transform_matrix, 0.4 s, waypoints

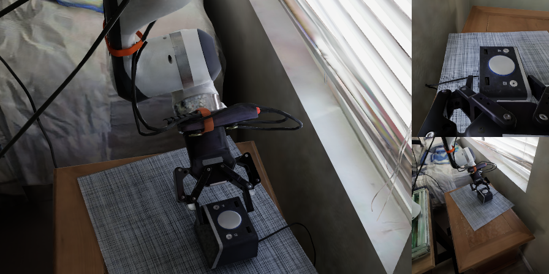R 475 45 51, 3 -83 -55, -100 -6 2, 87. Camera 299 -505 788, 18 71 -69, 97 -25 0
matrix: 0.052 -0.998 0.034 0.475 -0.548 -0.057 -0.835 0.045 0.835 0.025 -0.550 0.051; gripper: 0.087

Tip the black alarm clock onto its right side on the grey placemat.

matrix: 0.038 -0.998 0.043 0.471 -0.572 -0.057 -0.818 0.041 0.819 0.007 -0.573 0.043
